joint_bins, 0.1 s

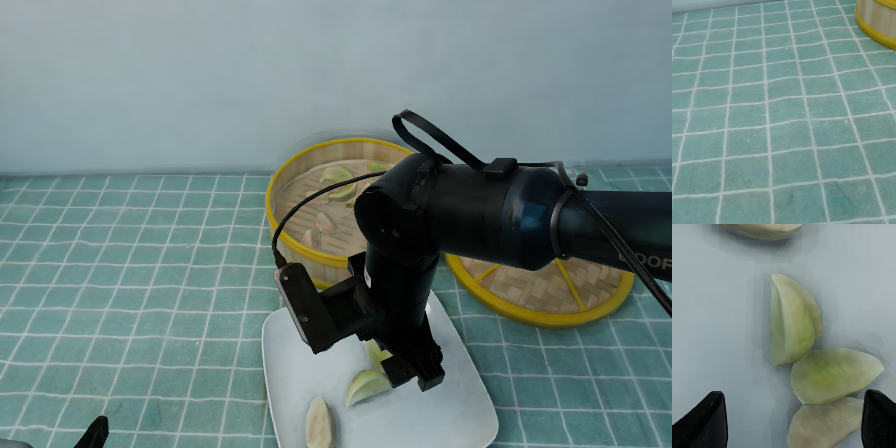R joints 45 108 -78 -1 60 -68, 259 -26 88, 4 3 -100, 91 41 5, 56. L joints -5 0 1 -4 25 7, 169 279 136, 91 -7 -40, -12 -99 -9, 99. Camera 14 13 538, 69 2 -72, -1 -100 -3

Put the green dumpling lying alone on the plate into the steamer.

129 130 126 128 129 127 143 128 128 128 128 128 128 255
